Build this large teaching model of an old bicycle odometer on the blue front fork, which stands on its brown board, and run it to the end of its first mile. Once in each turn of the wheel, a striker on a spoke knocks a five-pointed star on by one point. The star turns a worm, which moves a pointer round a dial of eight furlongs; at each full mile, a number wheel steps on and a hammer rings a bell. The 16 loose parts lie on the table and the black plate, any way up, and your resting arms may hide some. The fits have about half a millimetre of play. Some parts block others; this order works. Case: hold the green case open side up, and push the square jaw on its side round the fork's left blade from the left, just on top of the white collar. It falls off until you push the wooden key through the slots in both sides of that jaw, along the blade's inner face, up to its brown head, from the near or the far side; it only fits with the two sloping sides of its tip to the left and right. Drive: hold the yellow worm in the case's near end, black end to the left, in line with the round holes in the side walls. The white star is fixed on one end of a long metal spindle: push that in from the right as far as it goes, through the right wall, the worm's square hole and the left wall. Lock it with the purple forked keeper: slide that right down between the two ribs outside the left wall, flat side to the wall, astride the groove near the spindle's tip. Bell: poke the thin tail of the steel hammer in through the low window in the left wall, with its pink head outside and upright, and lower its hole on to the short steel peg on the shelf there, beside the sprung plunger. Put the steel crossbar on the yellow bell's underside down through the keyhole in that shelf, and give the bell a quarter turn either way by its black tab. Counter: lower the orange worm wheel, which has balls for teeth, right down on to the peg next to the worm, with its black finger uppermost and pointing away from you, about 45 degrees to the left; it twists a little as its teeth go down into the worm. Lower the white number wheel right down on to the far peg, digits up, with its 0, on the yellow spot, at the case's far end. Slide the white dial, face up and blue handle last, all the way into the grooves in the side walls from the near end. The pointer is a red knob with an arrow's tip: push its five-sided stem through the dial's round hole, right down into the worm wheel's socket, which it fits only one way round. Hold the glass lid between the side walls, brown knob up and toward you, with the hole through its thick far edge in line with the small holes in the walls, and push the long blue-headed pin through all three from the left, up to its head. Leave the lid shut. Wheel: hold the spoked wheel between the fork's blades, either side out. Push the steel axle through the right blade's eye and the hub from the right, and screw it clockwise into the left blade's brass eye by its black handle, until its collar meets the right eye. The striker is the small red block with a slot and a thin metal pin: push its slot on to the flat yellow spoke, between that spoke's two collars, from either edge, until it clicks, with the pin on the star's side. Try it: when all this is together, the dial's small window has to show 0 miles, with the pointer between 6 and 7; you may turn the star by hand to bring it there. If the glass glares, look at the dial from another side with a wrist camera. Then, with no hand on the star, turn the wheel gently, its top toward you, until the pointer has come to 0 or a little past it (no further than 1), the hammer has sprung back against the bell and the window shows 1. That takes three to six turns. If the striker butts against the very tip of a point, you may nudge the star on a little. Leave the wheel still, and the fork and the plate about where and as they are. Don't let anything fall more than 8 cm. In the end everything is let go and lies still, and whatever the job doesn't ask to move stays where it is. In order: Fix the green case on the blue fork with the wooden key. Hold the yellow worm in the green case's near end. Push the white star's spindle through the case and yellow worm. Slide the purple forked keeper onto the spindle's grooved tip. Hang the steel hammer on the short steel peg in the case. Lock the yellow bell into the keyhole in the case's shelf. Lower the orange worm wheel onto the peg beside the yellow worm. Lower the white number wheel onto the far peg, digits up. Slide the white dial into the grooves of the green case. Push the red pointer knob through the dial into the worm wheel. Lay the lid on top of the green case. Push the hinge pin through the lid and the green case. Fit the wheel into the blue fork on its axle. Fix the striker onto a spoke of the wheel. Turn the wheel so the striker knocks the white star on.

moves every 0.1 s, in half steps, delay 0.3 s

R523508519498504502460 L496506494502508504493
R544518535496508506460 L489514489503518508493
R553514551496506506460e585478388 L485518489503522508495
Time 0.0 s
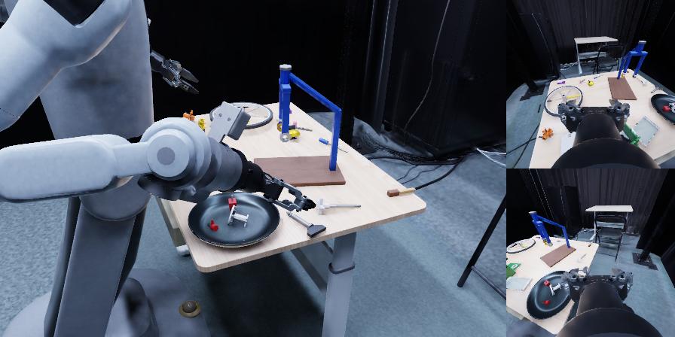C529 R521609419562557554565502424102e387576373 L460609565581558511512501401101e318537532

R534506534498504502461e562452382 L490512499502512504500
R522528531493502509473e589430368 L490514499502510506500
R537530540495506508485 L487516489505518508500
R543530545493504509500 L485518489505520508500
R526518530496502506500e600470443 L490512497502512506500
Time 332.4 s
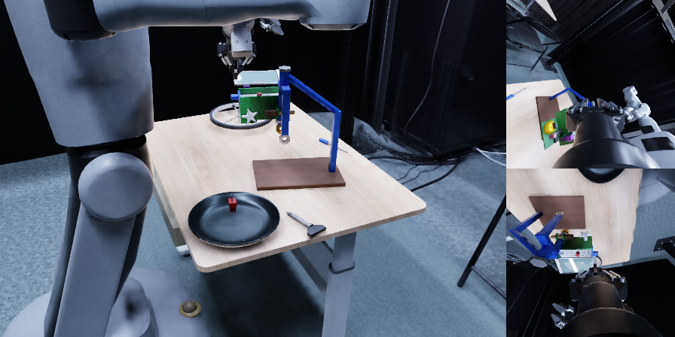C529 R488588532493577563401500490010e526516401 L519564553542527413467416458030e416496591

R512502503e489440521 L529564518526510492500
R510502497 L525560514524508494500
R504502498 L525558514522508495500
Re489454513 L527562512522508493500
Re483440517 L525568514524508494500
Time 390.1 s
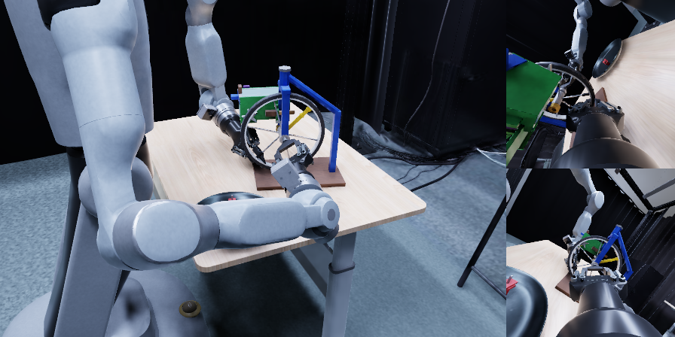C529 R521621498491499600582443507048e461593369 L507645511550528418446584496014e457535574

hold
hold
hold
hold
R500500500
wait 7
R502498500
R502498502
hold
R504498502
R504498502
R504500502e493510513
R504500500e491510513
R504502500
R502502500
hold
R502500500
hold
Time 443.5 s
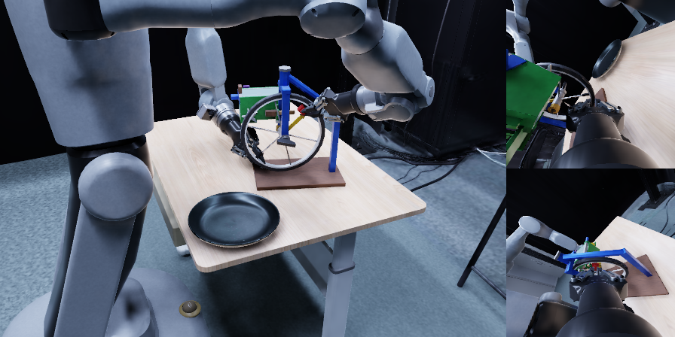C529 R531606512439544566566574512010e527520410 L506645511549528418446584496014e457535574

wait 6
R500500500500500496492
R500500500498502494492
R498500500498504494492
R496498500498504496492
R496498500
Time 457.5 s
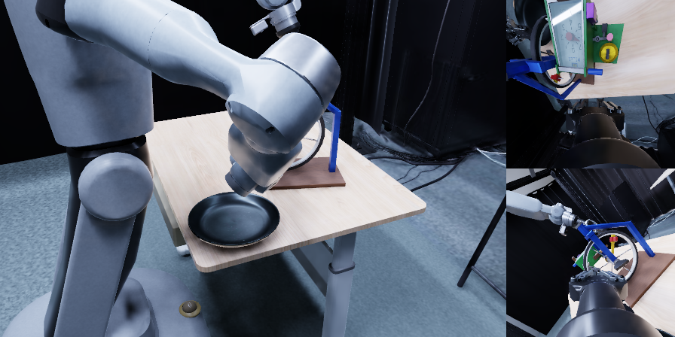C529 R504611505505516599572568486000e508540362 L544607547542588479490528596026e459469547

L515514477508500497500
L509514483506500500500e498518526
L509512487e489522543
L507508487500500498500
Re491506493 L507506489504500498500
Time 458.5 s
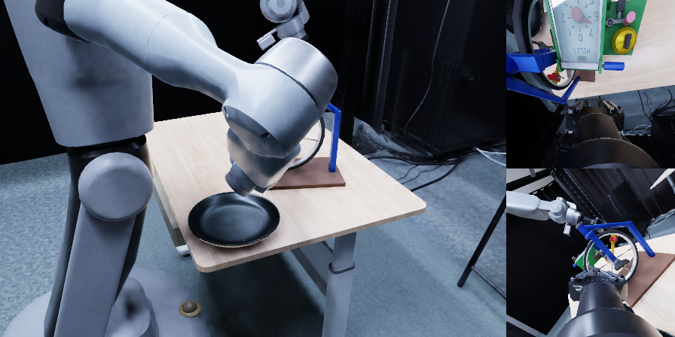C529 R504611505505516599572568486000e507541361 L551612541546588490492516598026e459475554

hold
hold
hold
hold
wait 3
L481490521500490504473
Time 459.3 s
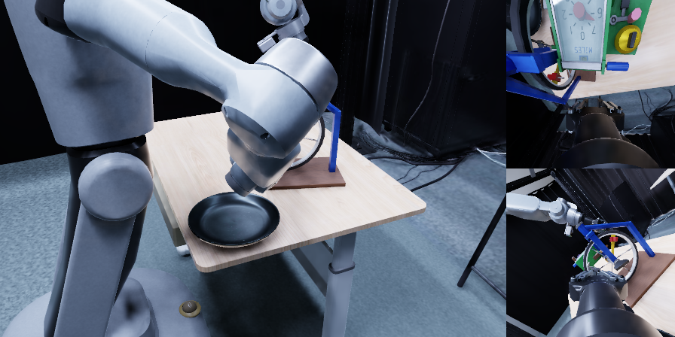C529 R504611505505516599572568486000e507541361 L551613539547588490492516598026e459477557

L461480543497480508473
L457476547497478508484
L451478541495478510500e454482531
L442476534493478513500e450480531
L450476531493478511500
L445478524491480511500
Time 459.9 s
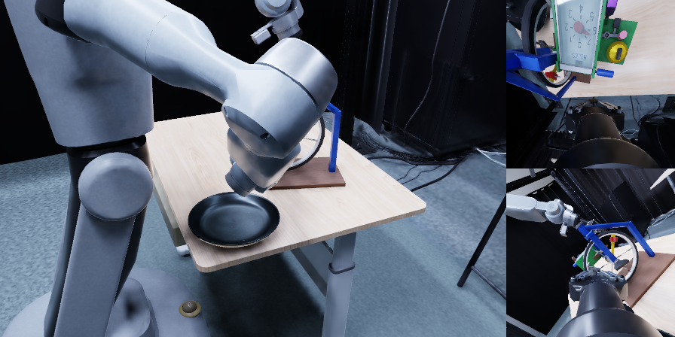C529 R504611505505516599572568486000e507541361 L544609547543590494477517596000e453473559

L439480522491480511500
L443480520491482511500
L466488508494490506500
L474490506496492504500
L468490500494492506500
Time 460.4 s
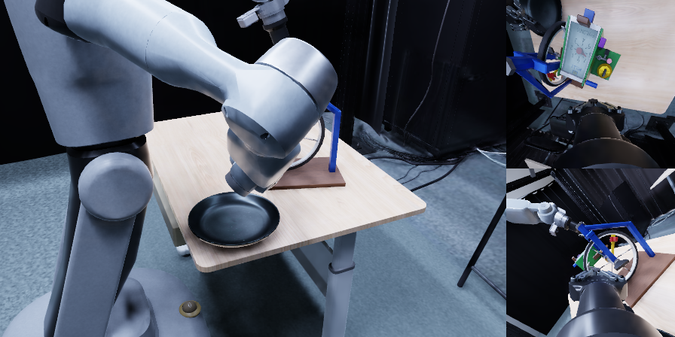C529 R504611505505516599572568486000e507541361 L531604554535593495457521588000e442468564

L468490502492492507500
L474492500494494504500
L478492501496496504500
L482494499496496504500
L484494501
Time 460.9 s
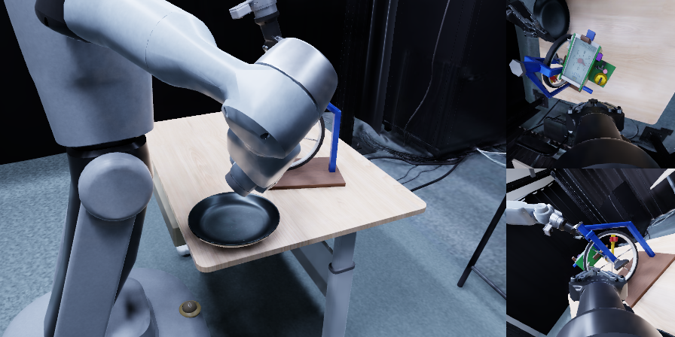C529 R504611505505516599572568486000e507541361 L524601555531595493449523583000e437466566

L484496501498496502500
L484496501496496502500
L484494501496496504500
L490496501
L496498500
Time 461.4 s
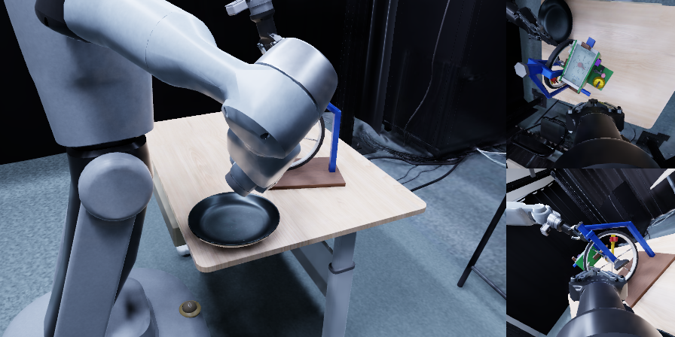C529 R504611505505516599572568486000e507541361 L520600555529595491446524581000e434464566

hold
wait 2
L498504496
L498508494
L500508496
L500504494
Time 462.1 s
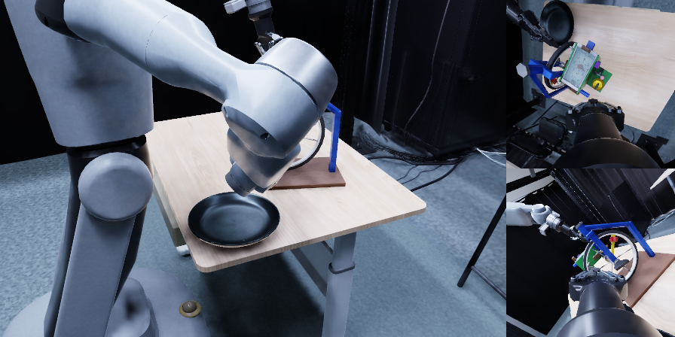C529 R504611505505516599572568486000e507541361 L518599556528596491444524579000e433464566

L501502492
L501502490
L501502490
L499502492
L499502492
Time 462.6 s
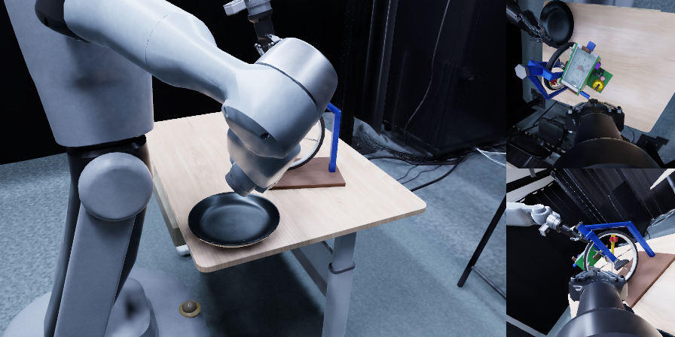C529 R504611505505516599572568486000e507541361 L518600555528596491444524579000e434464566

L499502492
L501500492
L501500492
L501500492
L499502492
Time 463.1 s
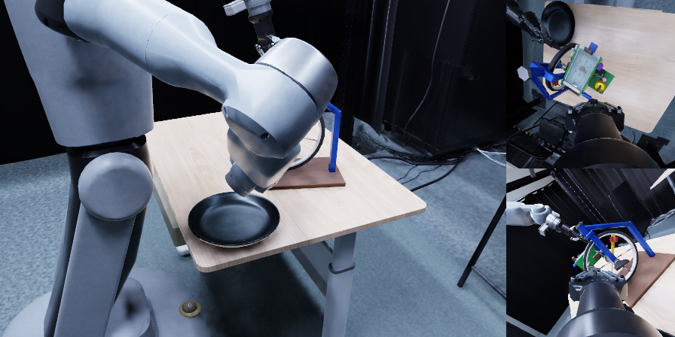C529 R504611505505516599572568486000e507541361 L518600553528596491444524579000e434464566

L499502492
L500500494
L502500494
L502500494
L502500494
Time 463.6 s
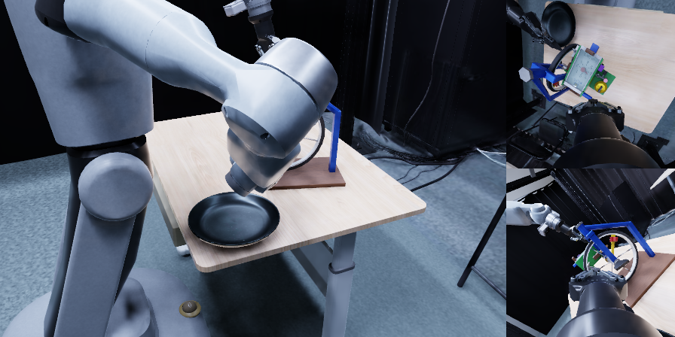C529 R504611505505516599572568486000e507541361 L518600552528596491444524579000e434464565

L502500496
L502500496
L502500496
L502500496
L502500496
L500500496
L499496510
L498494524500502498500
L511504541512494497500
L521518551522486497500
L525528544528484498500
L527532546530482498500
L518518525518490499500
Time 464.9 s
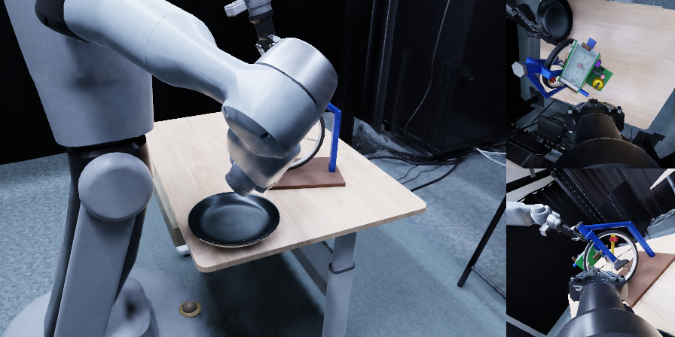C529 R504611505505516599572568486000e507541361 L520601557529596496442521579000e435464565

L514516525516492499500
L520516535520488499500
L516520527518490499500
L511508519512494497500e513518507
L507508518510494499500e509520513
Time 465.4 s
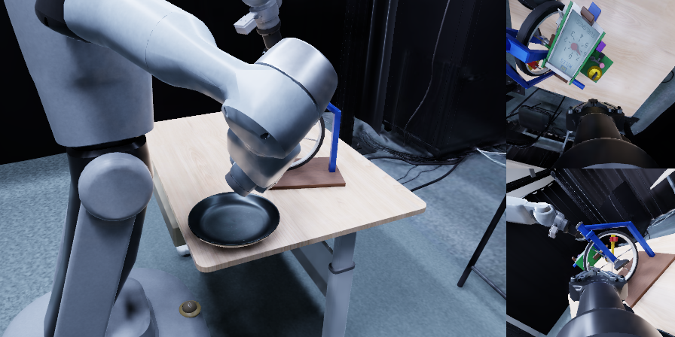C529 R504611505505516599572568486000e507541361 L525607565530593519433506574000e446466559

L509508519510492499500
L511508517510494499500
L509506515508496499500
L507506516508496499500e505520514
L507504518508494499500e503522518
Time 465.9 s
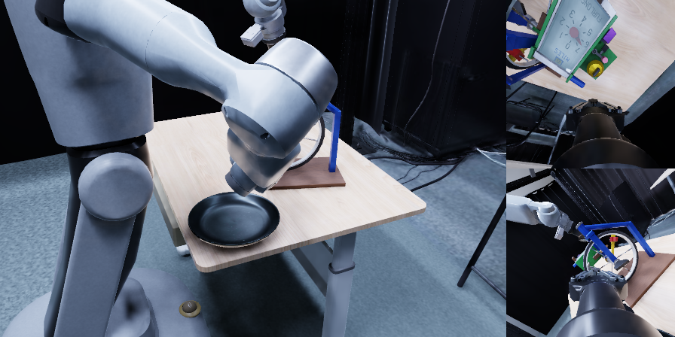C529 R504611505505516599572568486000e507541361 L528610568530591530429500570000e452470558

L507506514506494500500
L509502513508496499500
L505500510
L501498508e495506512
L499498510e493506514
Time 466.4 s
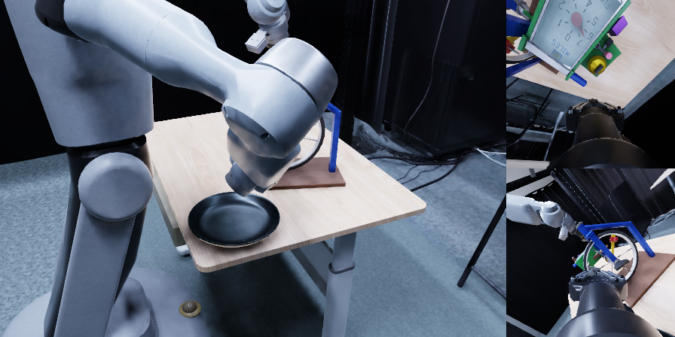C529 R504611505505516599572568486000e507541361 L530612571529588537426496568000e455474558

L499500508
L500500506
L500498506
L501498508
L501498508
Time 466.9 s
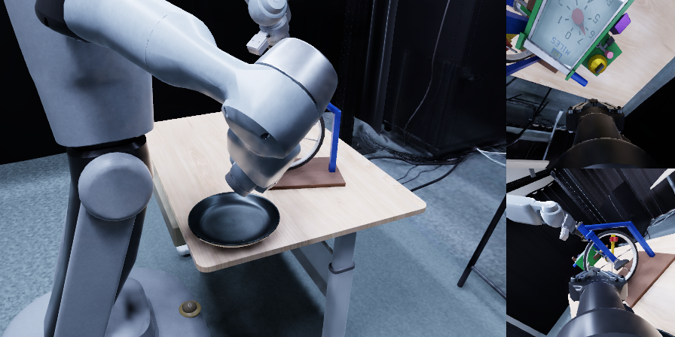C529 R504611505505516599572568486000e507541361 L530612571528588538426495567000e455475559

L499498508
L499498508
L499498508
L499498508
L499498508
L498498506
L500498504
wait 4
R496496530500498502500
R490494559500496504500
R481510551502498504500
R480534525e499544522
R480558505500504502500e487550511
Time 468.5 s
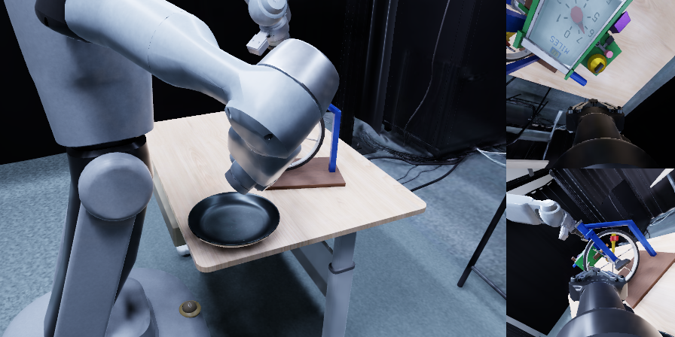C529 R504611509504516599571569486000e507543363 L530612572528588539426494567000e455475559

R486562501
R496566498
R506564500
R520564499498498498500e485542509
R526562500498496498500e483542509
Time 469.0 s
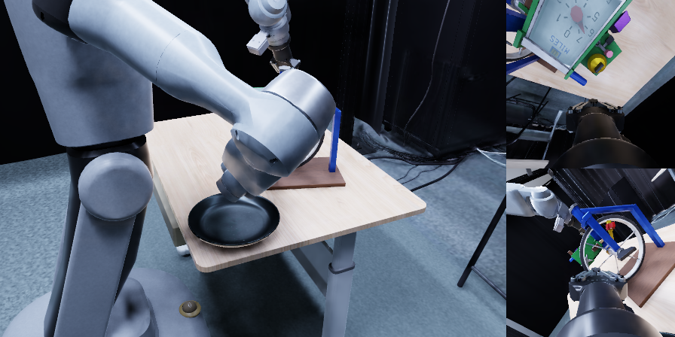C529 R499621514504515599570570487000e508553370 L530612572528588539426494567000e455475559

R540556501500496500500
R544552503500494500500
R556544504498494498500
R560536504498494498500
R565522506500492498500e504516524
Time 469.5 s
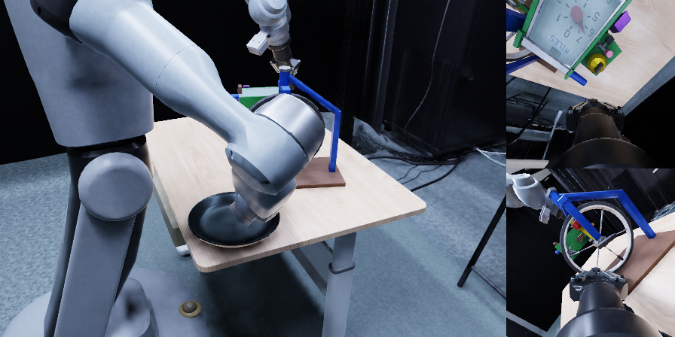C529 R504635514500515599571570490000e506562375 L530612572528588539426494567000e455475559

R569516505500492498500e504514524
R573506505500492498500
R569500505500492500500
R573484507500494498500
R569478505500492498500
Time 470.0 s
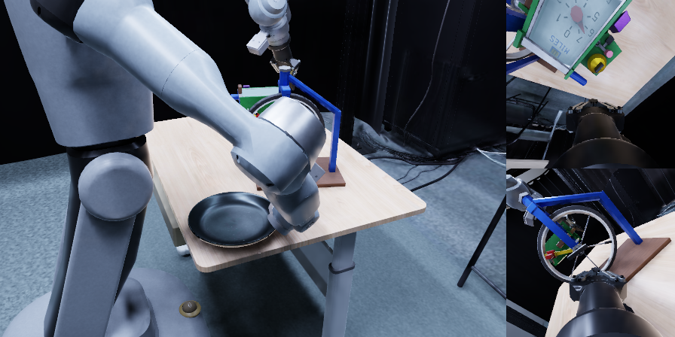C529 R518642515492515599571570495000e508565381 L530612572528588539426494567000e455475559

R561464506500492498500
R557458508500494498500e511490509
R547450507e508488501
R540444505502496500500
R526440502
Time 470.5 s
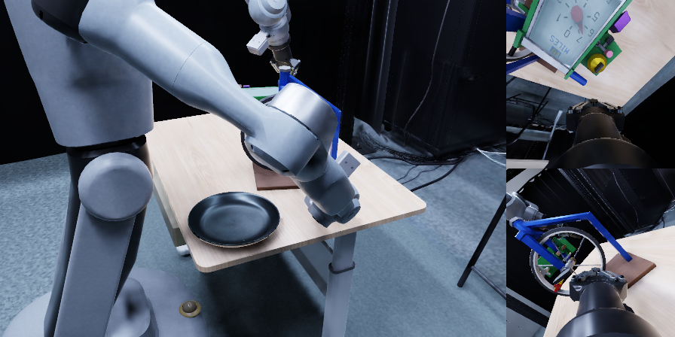C529 R532637516484516597571570501000e512562387 L530612572528588539426494567000e455475559

R522434505
R506434502
R494432504
R482436503e489484459
R474438502502502500500e483488455
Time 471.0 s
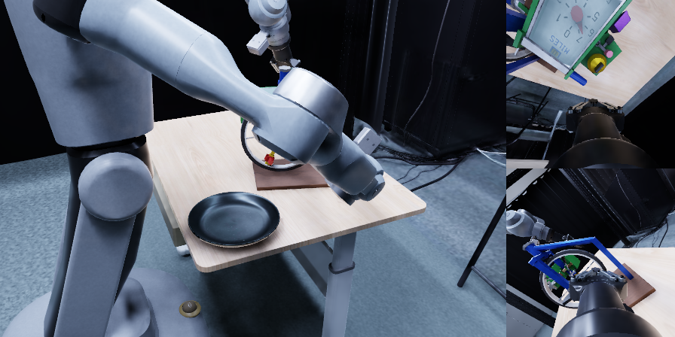C529 R540623517482516597571570502000e514557385 L530612572528588539426494567000e455475559

R472452502
R470464502502502500500
R472468502500504500500
R474468500
R470470500502502500500
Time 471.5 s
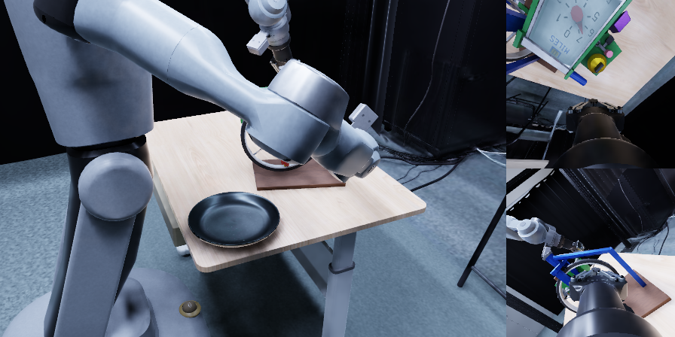C529 R536610517483516597572570501000e512552376 L530612572528588539426494567000e455475559

R472474500502504500500
R480484501
R490492503
hold
hold
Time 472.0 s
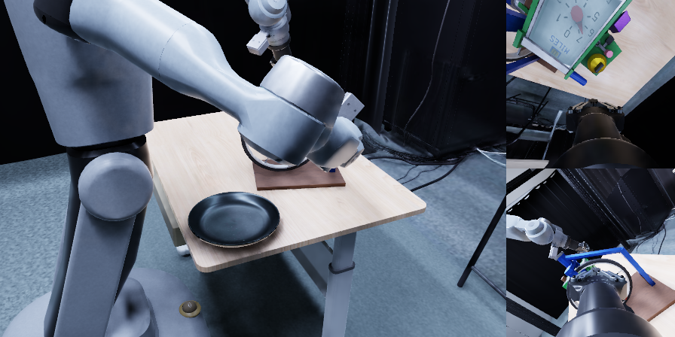C529 R530604516487516598572570498000e510549370 L530612572528588539426494567000e455475559

hold
hold
hold
hold
hold
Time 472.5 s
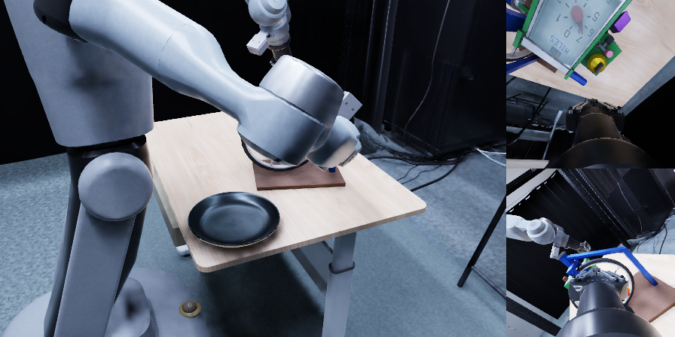C529 R529604516487516598572570499000e510548369 L530612572528588539426494567000e455475559

hold
R508498471
R516496443
R519500449
R482498465498504500500
R450494465500506500500
R440496466500506500500e461496450
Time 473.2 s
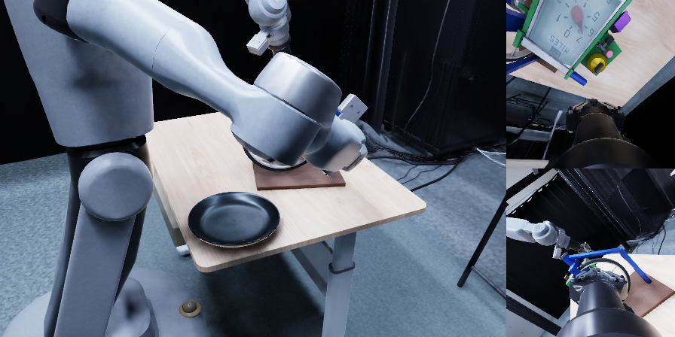C529 R531603510487515598572570499000e507547365 L530612572528588539426494567000e455475559

R433498484500506502500e463504460
R426492499502508502500
R418494503500508502500
R446496502
R472502528
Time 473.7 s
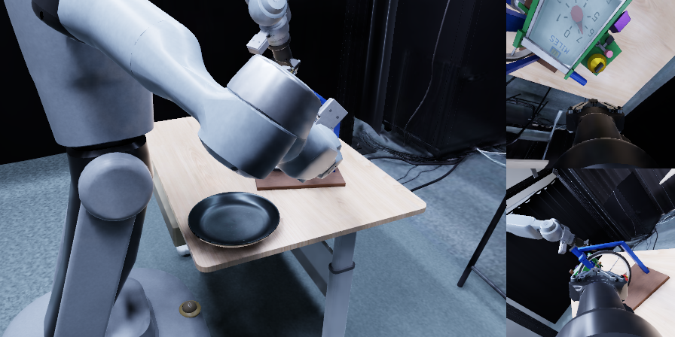C529 R521602503495515599572569493000e500545356 L530612572528588539426494567000e455475559

R490510557
R478516560502502500500
R477520544500504498500e504544526
R461538517498506500500e489540509
R450540501500506502500
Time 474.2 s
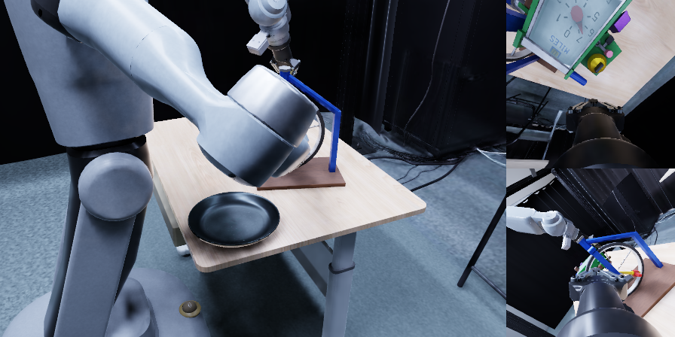C529 R511602511498515599571570491000e500548357 L530612572528588539426494567000e455475559

R450556495500504502500
R458560497500504502500
R474570496
R484572497
R500572498e483542515
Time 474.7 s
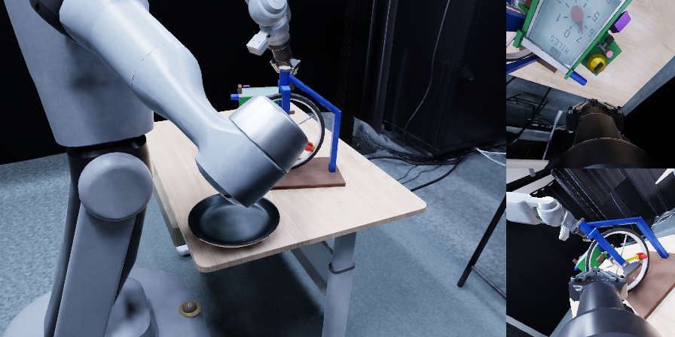C529 R502611514503515599571569487000e498557360 L530612572528588539426494567000e455475559

R508574497e483542517
R524570498498498500500
R534566500
R548558501498494498500
R552554503498492498500
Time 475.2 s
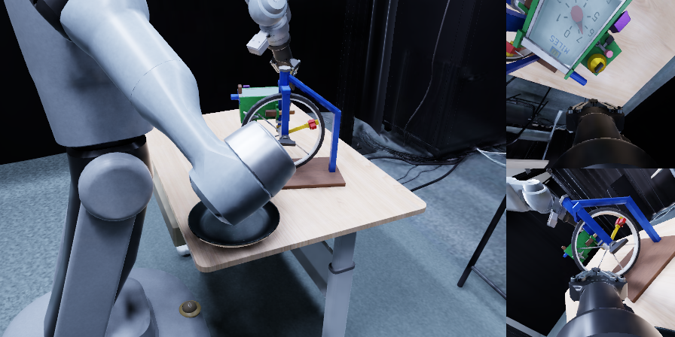C529 R500628514503515599570570487000e496566365 L530612572528588539426494567000e455475559

R566540504498492498500e506520534
R568532504498490500500e508520534
R574520503500492498500
R574512503500492498500
R574498505498492498500
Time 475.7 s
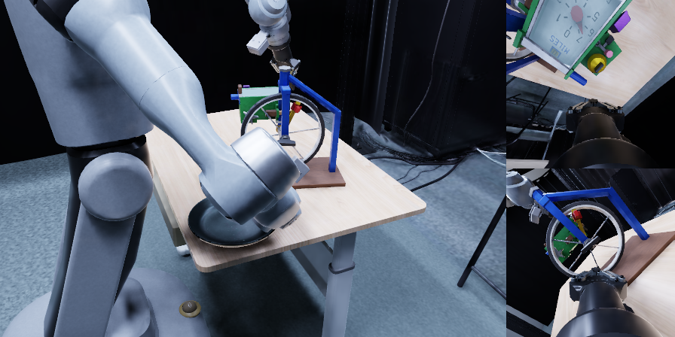C529 R511640515496515599571570492000e498571373 L530612572528588539426494567000e455475559

R574488505498492498500
R569472505500490500500
R564466504500492500500
R556456504500494498500e515488513
R546448503500494498500e512486505
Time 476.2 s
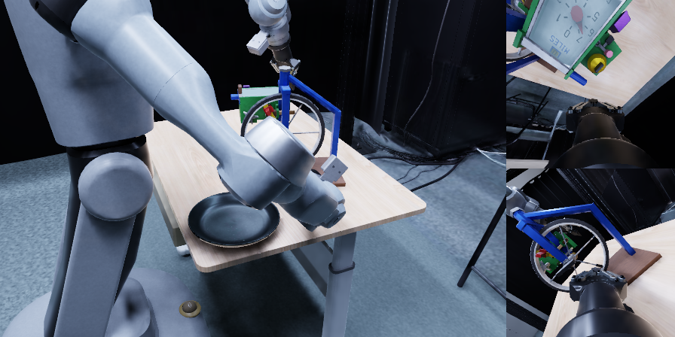C529 R528639517487515598571570499000e503572381 L530612572528588539426494567000e455475559

R534438504
R526434502500496498500
R508432501
R498430502
R482434501500502500500e487486459
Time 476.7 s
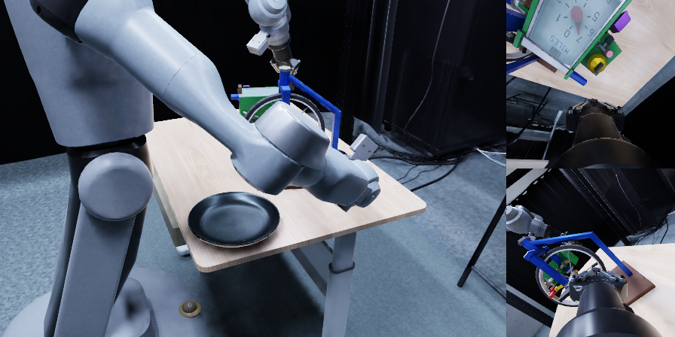C529 R539627517482515597572570503000e507567383 L530612572528588539426494567000e455475559

R474436500e481490455
R466450500502502502500
R470466500
R470476498500502500500
R472476498500504500500
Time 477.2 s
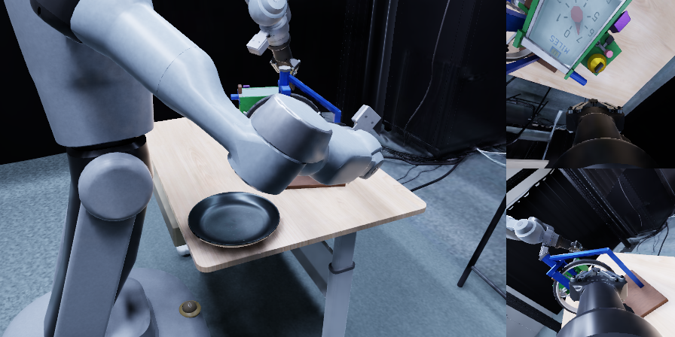C529 R538611517483516597572569501000e506562375 L530612572528588539426494567000e455475559

R468476498
R466480498500502500500
R482488497
R490496499
hold
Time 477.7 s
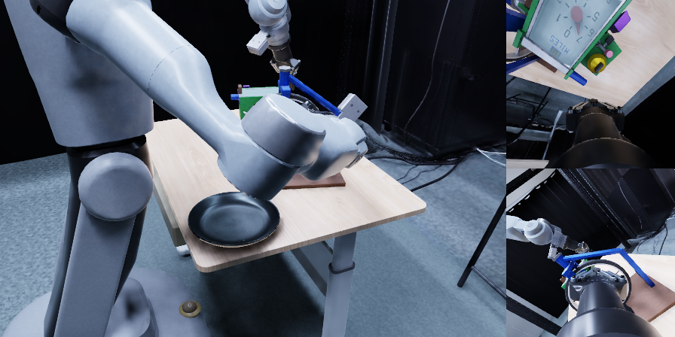C529 R531605517486516598572570499000e504560369 L530612572528588539426494567000e455475559

hold
hold
R508498471
R516496443
R517498449
R482496465500504500500
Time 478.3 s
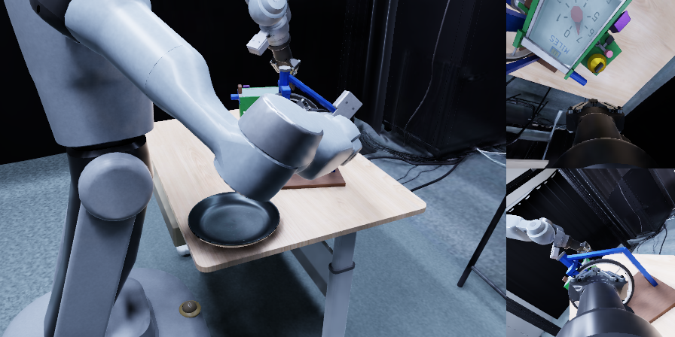C529 R529603516486516598572570499000e502559366 L530612572528588539426494567000e455475559

R450492465500506502500
R442494468500506502500
R435494486500506500500e461498462
R424496499500508500500e462504468
R416492504502510502500
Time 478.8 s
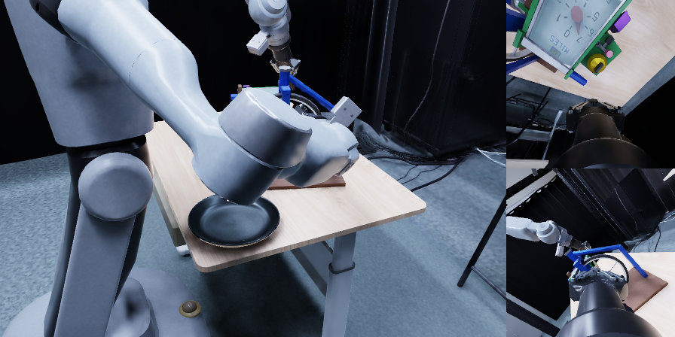C529 R527602504491516598572569496000e497554357 L530612572528588539426494567000e455475559

R444494502
R470502530
R492510557
R480514559500500500500
R475522544500502500500
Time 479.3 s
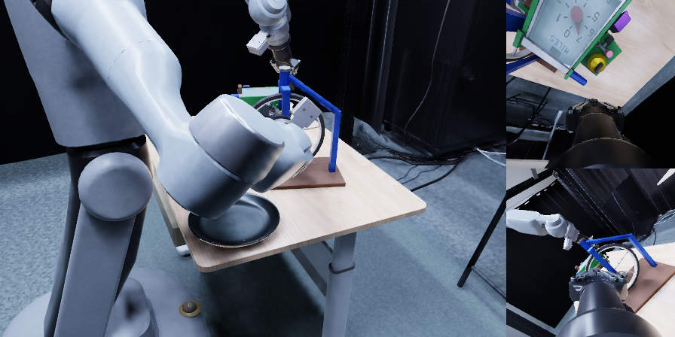C529 R513601504498515599571570491000e490554351 L530612572528588539426494567000e455475559

R461532521500506500500e483536511
R450544501500508500500e472534498
R452554495500506502500
R460558499
R474566498498502502500
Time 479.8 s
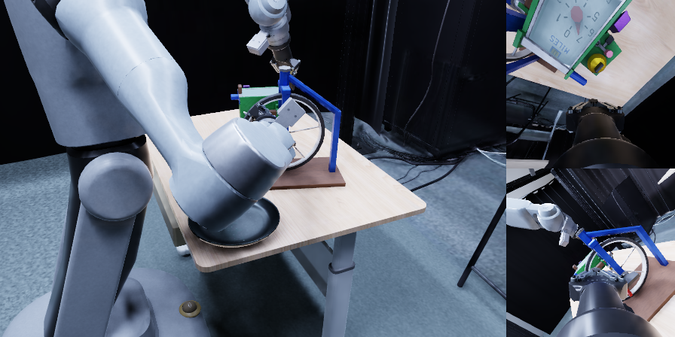C529 R507607514502515599572569488000e491563357 L530612572528588539426494567000e455475559

R484570497
R498572498
R508574499e481538521
R522570501500498500500e486536525
R532566500498496500500
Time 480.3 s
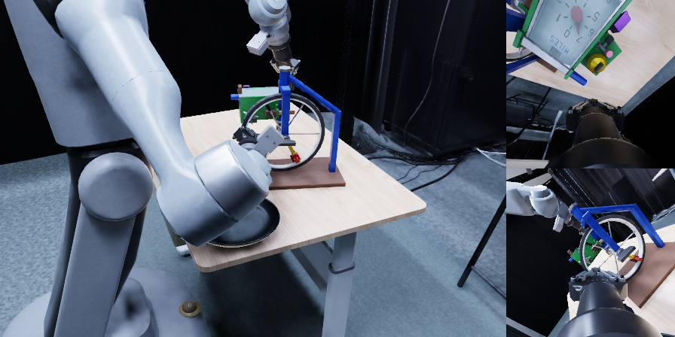C529 R500621514504515599570570487000e487570359 L530612572528588539426494567000e455475559

R548560501498494498500
R554550502498492498500
R564542504498492500500
R570532503498492500500e517518541
R574518505498492498500e519514541
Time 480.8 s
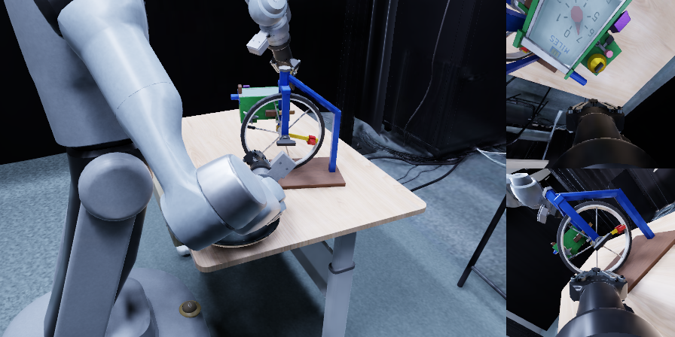C529 R506637515499515599571570490000e486577367 L530612572528588539426494567000e455475559

R574508505500492498500
R574496505500490498500
R573490505498490498500
R569476505498492498500
R561466506500492500500
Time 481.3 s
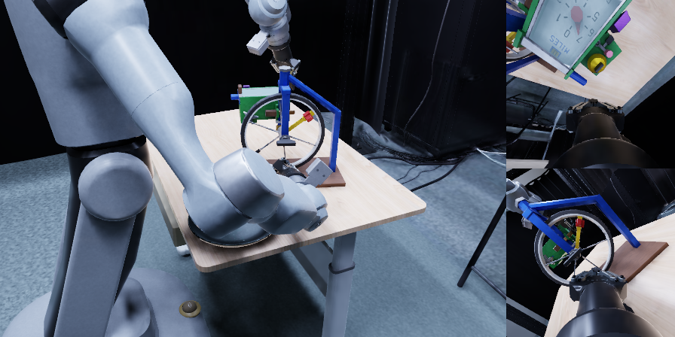C529 R521641516490515598571570497000e492580377 L530612572528588539426494567000e455475559

R552454505500492500500
R546448505500494498500
R534438504e512486497
R526436500500498500500e505488488
R508432501
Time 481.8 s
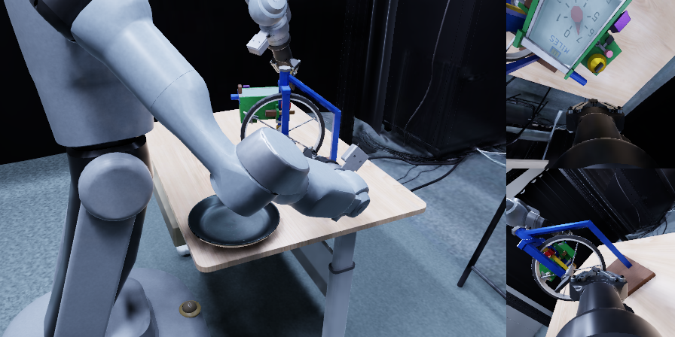C529 R536633517482515597571570502000e500576383 L530612572528588539426494567000e455475559

R498432502
R484432501500500498500
R474434500500502498500
R468448500e482496465
R468464502502502500500e482502475
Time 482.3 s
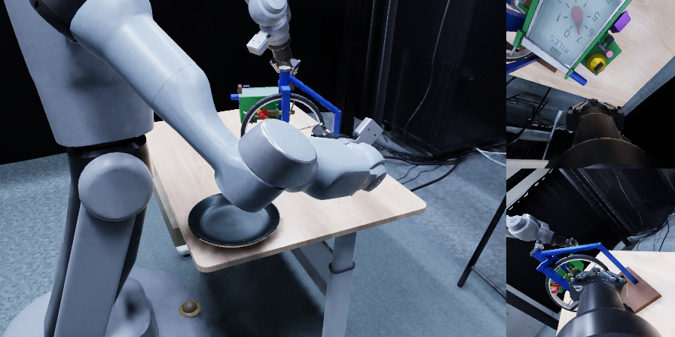C529 R540617517482516597571570502000e501572379 L530612572528588539426494567000e455475559

R472474500
R470476498500502500500
R470476498500504500500
R466478498
R478486499
